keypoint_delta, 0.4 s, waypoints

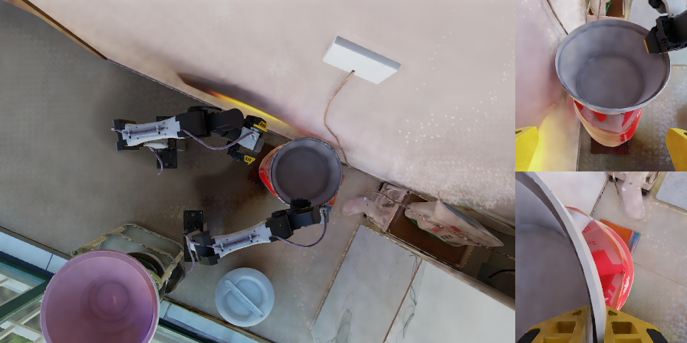R 193 1488 -146, 46 87 18, 4 19 -98, 6. L 11 1330 72, 74 59 -32, -39 -1 -92, 93. Camera 1997, 1 100 -1, 100 -1 0

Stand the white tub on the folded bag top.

R497523503504499494502498506 L500500500498500495502500504
